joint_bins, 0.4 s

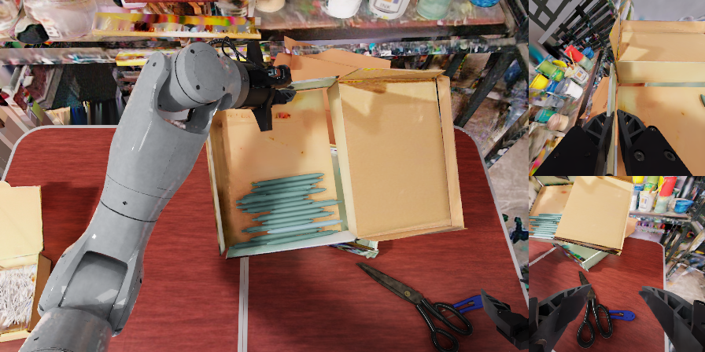R joints -130 -76 151 -121 9 28 71, 250 -416 166, 75 29 -59, 35 -94 -1, 79. L joints 41 -82 -62 -80 32 26 -69, 594 -52 278, 48 -62 -62, -85 -15 -51, 4. Camera 103 -4 835, 48 0 -88, 0 -100 0

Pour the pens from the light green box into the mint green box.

128 128 128 128 128 128 128 255 93 96 138 199 120 56 151 0
